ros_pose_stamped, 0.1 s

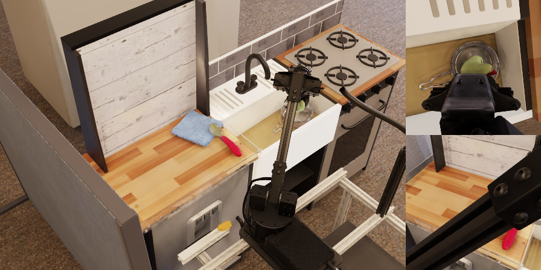R 284 -389 118, 18 -21 -96, -17 -97 18, 23. Camera -443 537 1134, 56 -44 -71, -62 -79 0
pose: {position: {x: 0.2841, y: -0.3892, z: 0.1185}, orientation: {x: 0.987, y: -0.078, z: 0.098, w: 0.100}}
gripper: {position: 0.0232}

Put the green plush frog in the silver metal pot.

pose: {position: {x: 0.2862, y: -0.4007, z: 0.0956}, orientation: {x: 0.987, y: -0.085, z: 0.096, w: 0.101}}
gripper: {position: 0.0000}
